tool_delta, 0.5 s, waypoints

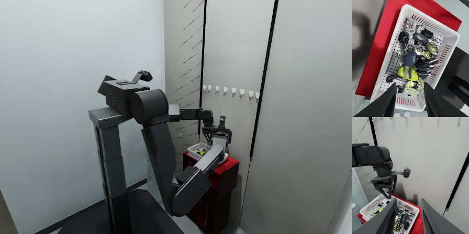R 250 407 894, 30 10 95, 95 0 -31, 35. L 225 557 1087, 9 96 -25, -41 -19 -89, 40. Base. Camera 878, 0 34 94, 100 0 0

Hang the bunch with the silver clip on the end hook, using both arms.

R500500500500499501501 L503496515500500501501
